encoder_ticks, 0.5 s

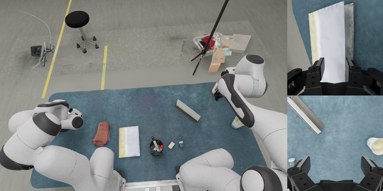R joints 18 -37 -40 -139 -24 108 -55, 351 -449 335, 0 0 -100, 2 -100 0, 81. L joints 73 25 -33 -138 139 147 -103, 418 595 47, 37 61 -70, -34 -61 -71, 35. Camera -108 28 1192, 52 -2 -85, -7 -100 -2
2248,1631,1592,470,1775,3272,1425,81,2876,2329,1672,477,3632,3721,881,35

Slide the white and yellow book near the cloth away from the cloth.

2248,1631,1592,470,1775,3272,1425,81,2879,2294,1671,463,3596,3737,904,35
